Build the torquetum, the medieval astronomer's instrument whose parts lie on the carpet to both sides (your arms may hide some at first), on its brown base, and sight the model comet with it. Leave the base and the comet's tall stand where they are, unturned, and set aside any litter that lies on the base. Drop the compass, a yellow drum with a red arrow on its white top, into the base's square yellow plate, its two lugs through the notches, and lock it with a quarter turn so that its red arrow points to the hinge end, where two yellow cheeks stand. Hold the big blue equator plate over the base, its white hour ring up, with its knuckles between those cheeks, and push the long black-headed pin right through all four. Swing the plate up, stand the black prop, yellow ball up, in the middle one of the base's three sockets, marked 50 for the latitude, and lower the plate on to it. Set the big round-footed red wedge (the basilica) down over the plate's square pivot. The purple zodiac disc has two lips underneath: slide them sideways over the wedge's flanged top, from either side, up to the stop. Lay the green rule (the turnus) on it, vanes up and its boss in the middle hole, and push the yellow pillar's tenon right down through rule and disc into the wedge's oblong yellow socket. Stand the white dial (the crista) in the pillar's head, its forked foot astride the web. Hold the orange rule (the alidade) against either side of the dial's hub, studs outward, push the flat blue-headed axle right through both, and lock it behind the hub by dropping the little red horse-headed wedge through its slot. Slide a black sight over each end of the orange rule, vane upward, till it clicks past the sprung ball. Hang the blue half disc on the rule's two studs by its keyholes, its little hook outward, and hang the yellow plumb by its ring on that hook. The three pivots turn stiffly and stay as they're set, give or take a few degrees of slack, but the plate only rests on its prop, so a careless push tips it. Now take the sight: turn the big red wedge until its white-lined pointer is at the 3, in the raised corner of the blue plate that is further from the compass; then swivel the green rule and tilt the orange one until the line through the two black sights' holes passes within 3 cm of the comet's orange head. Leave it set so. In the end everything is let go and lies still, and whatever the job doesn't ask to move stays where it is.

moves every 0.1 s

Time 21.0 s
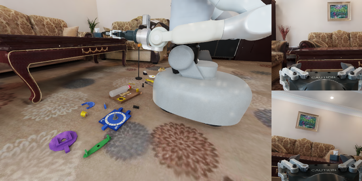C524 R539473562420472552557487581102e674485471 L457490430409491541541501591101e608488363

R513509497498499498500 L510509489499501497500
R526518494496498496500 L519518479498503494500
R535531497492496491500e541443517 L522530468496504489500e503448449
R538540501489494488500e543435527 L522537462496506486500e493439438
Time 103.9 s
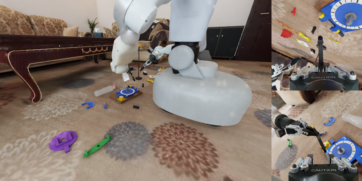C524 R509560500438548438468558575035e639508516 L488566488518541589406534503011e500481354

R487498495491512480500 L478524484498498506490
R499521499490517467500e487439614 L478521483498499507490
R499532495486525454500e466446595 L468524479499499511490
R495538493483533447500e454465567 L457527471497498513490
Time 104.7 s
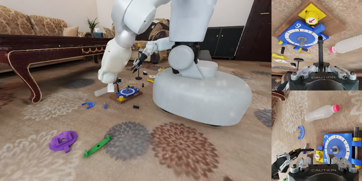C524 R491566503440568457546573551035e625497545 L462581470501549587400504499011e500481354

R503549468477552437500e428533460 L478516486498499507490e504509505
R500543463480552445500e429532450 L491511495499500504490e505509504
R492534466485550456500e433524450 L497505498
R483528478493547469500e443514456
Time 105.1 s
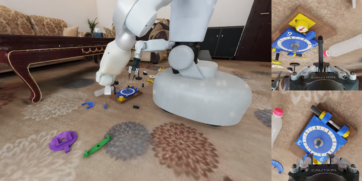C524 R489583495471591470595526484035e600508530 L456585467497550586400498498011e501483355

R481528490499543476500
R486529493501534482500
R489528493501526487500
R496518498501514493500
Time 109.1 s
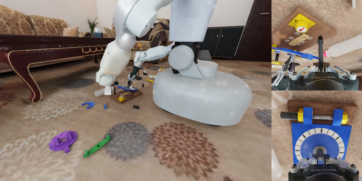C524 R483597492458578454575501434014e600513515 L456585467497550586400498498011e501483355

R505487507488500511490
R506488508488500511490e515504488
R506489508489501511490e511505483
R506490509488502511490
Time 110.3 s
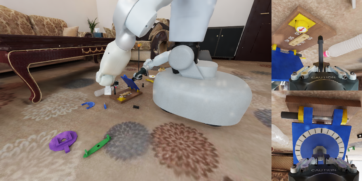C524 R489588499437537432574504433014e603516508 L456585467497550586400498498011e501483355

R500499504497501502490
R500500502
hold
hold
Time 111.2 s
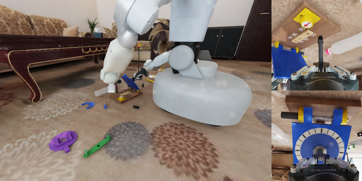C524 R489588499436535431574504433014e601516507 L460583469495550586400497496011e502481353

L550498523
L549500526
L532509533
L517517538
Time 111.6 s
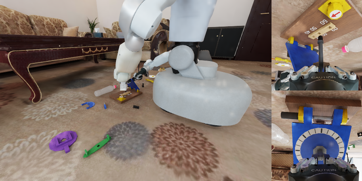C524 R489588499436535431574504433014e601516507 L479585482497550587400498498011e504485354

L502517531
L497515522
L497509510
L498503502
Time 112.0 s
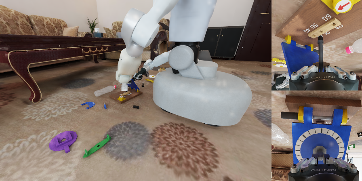C524 R489588499436534431574504433014e601516507 L479589490497550587400498498011e505491362

L498501498
hold
hold
hold
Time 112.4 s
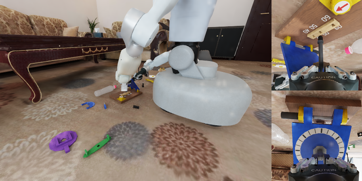C524 R489588499436534431574504433014e601516507 L478589490497550587400498498011e505491362

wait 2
L500503500500500499490
L500506499
L500505500
L501502501
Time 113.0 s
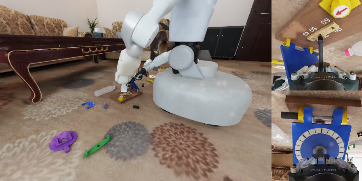C524 R489588499436534431574504433014e601516507 L478591489497551586400498498011e505492363

hold
hold
hold
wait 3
L501502500
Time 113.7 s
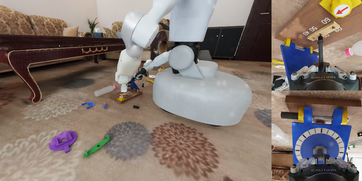C524 R489588499436534431574504433014e601516507 L478591490497550586400499498011e505492363

L501504500
L501505499
L501505499
L501505499
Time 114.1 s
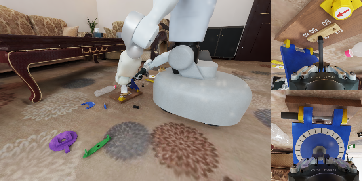C524 R489588499436534431574504433014e601516507 L478593490497550587400499497011e505493364

L501504500
L500506499
L500508500
L500500500
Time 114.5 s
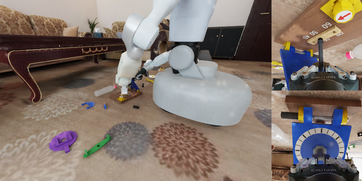C524 R489588499436534431574504433014e601516507 L478595490497550587400499497011e505494365

L500500500
hold
hold
hold
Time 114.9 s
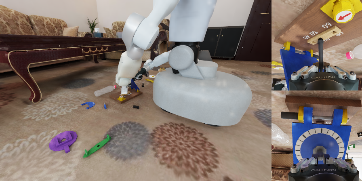C524 R489588499436534431574504433014e601516507 L478595490497550586400499497011e505494365

hold
L500502499
L500504499501500500490
L500505499
L500505499
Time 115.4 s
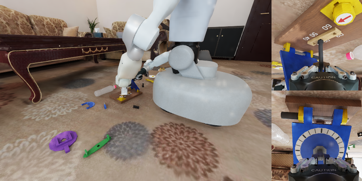C524 R489588499436534431574504433014e601516507 L478596490497549587400499498011e506495366

L500503499
hold
hold
hold
L500501500500500500514
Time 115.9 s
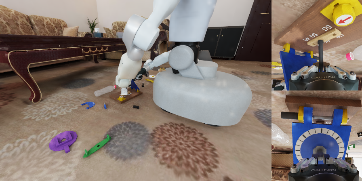C524 R489588499436534431574504433014e601516507 L478596490497549587400499498011e506495366

L500501500500500500514
L500500499500500500512
hold
hold
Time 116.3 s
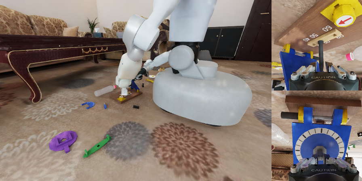C524 R489588499436534431574504433014e601516507 L478597489497549587400499498024e506495366

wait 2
L500494490
L501488480
L497480467498500500500
L494473463496500500500
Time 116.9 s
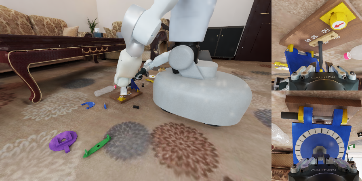C524 R489588499436534431574504433014e601516507 L478591479498552586400499498024e505488357

L484473460490500500500
Re498501494 L478474460485500500500
Re497501494 L471472462484500501500
L470473462485501501500
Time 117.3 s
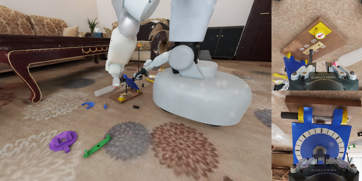C524 R489588499436534432574504433014e600516506 L470584462497568574400498498024e501473346

R498502499503500497490 L470476462485501500500
R496504497506500494490 L468478460484500500500
R495505495509500492490 L466479461485500501500
R494506495510500491490 L466481459485501501500
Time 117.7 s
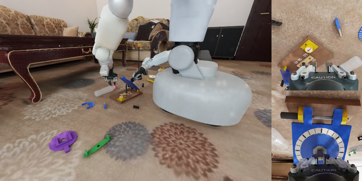C524 R487589497440546435574502433014e602516503 L456575442499585553400499500024e498460341

R495505496509500493490 L465482458484500501500
R497503497507500495490 L463483457484500501500
R499501499504500498490e506499509 L464485457483500500500
Re506499513 L463486455482499500500
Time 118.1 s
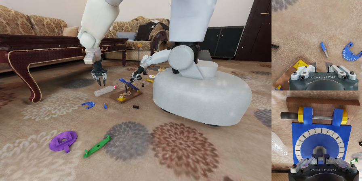C524 R486591496442554439574503432014e603516503 L443569423500596530400499502024e495454342

L463488457482500501500
L464491457482500500500
L470500465484499500500
L473507471486499501500
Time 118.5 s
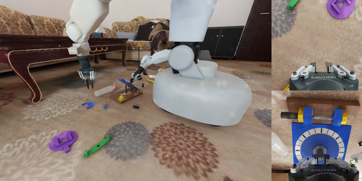C524 R486591496442555439574503433014e604516504 L431566408499600507400499502024e490453346

L487506484492500500500
L493500494
L498500499
hold
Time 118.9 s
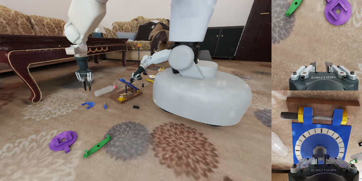C524 R486591496442555439574503433014e604516504 L428568404499600501400499503024e487452350

hold
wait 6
R500500501500500500519
R500500501500500500519
R499500500499500500515
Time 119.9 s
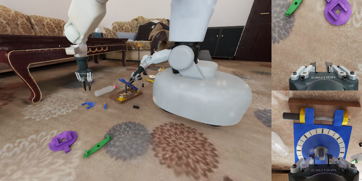C524 R486591497442555440574504433027e604516505 L428568404499600500400499502024e487452350

R500501497499500500505
R500501497
R500500497
hold
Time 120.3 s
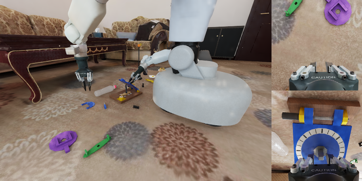C524 R486591496442555439574503433031e605516505 L428568404499600500400499502024e487452350

R507493507
R514486515
R525482530503499499500
R532479536505498499500
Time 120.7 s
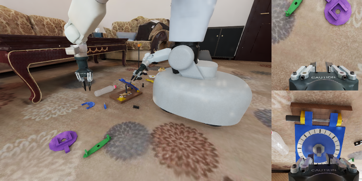C524 R494585503444556439575503434031e611516507 L428568404499600500400499502024e487452350

R538484542510497498500
R541492543514495497500
R542497543514494497540
R542499543514494497540
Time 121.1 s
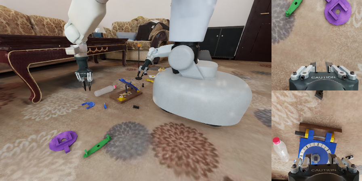C524 R511582521451569447580511441051e623513515 L428568404499600500400499502024e487452350

R544501543513495496535
R543501542512495496517
R544502543512494495507
R544503543512493495500
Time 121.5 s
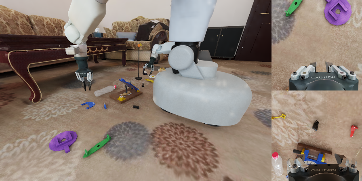C524 R529583538460580456585516450077e634507523 L428568404499600500400499502024e487452350

R543503543512494496500
R544504543511494495500e526478525
R544505543511493495500e524476527
R545506543511493494500
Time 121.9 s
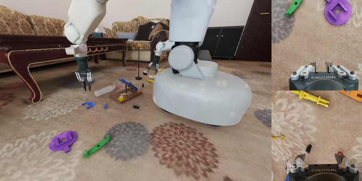C524 R544584554467588466590518460077e642500532 L428568404499600500400499502024e487452350

R546508540510493494500
R544507542510493494500
R545508544510494493500e517473523
R544508543510493494500e517470524
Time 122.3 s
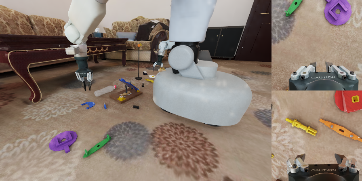C524 R561587571478595477595515472077e649492539 L428568404499600500400499502024e487452350

R547510542510492492500
R547511540510492492500
R545512540510492492500
R546514540510492491500e505478517
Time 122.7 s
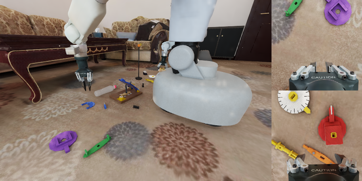C524 R582592590491599491599507488077e653483545 L428568404499600500400499502024e487452350

R537517532509493492500e500481517
R532519528508494492500
R516513513503497496500
R505504503
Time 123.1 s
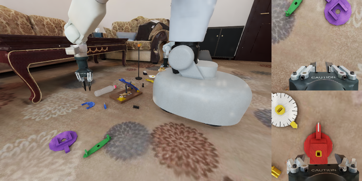C524 R592598599500600499600500495077e653480549 L428568404499600500400499502024e487452350

hold
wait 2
R500512499
R500522498
R501518496
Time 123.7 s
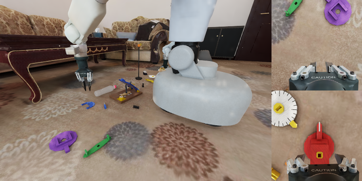C524 R592602599499600499600501495077e651482548 L428568404499600500400499502024e487452350

R501514499e493497507
R500513501e492496509
R504513501
R502511501
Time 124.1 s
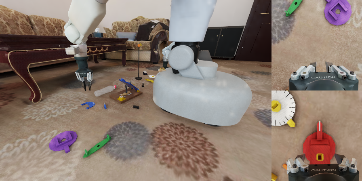C524 R592608598500600499600500495077e648482550 L428568404499600500400499502024e487452350

R501509500
R501508500e495496506
R501507500e495495508
R503506502
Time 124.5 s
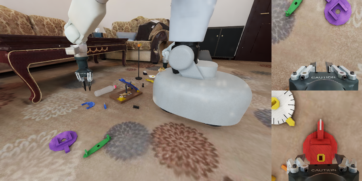C524 R591611598499600499600501495077e646482551 L428568404499600500400499502024e487452350

R502507502
R501505501
R501502499500500500460e498496504
R501500501500500500460e498495505
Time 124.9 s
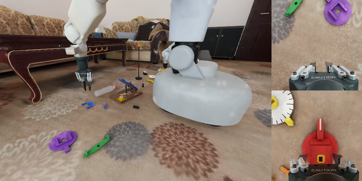C524 R591613598499600499600501495059e645482551 L428568404499600500400499502024e487452350

R502499503500500499460
R501499502500500500460
R501500501500500500460
R501500501500500500460
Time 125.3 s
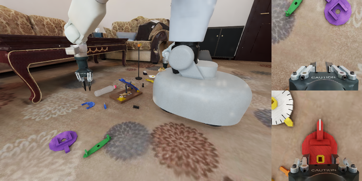C524 R592613598499600499600500495052e645481552 L428568404499600500400499502024e486451350

hold
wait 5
R493491493 L498500488497508503494
R486482487 L496500476494516506494
R471478475499492502490 L496513462491521507495
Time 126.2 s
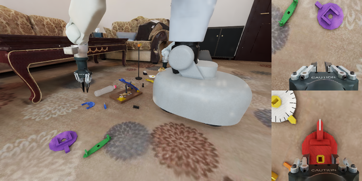C524 R588608595500600499600500496052e647480553 L426569398492600496402493518020e485446350

R461478465498485504490 L495526457489524507500
R455481457496475506490 L498534453488523505500
R456483455495467508490 L495535455489521505500
R455484456495465510490e491487514 L493536455488519504500
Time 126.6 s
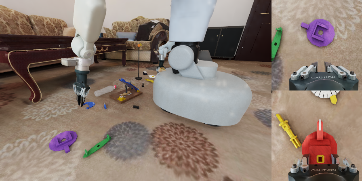C524 R571601578492599491593511534052e646476555 L423583381480597485414490550019e479439357

R455484457496465510490e484479523 L494538455487519503500
R457485457497465511490 L491539458487519503500
R457486456498465512490 L494541457487518503500
R459487456499465512490 L494537465489514502500
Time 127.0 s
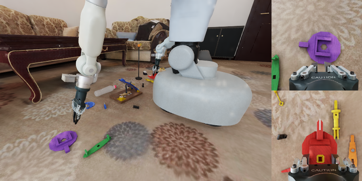C524 R553595561482597481562526574052e638468565 L420599366470592476431496572019e473445372

R457486455500464514490e473489515 L494533472492510501500
R457486455501465515490 L494518485496505501500e496518525
R456487453501466516490 L499505491e495503520
R453487451501467517490 L497498498
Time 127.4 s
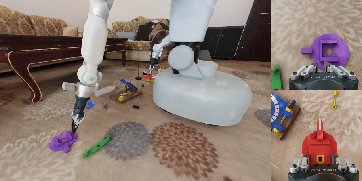C524 R535590544473592472510532594052e628466568 L418606360467590473435500576019e472452381

R454488453502467518490
R455488452503468519490e470503504
R456488453504469519490e469504503 Le496499517
R456488453506469520490 Le495499522
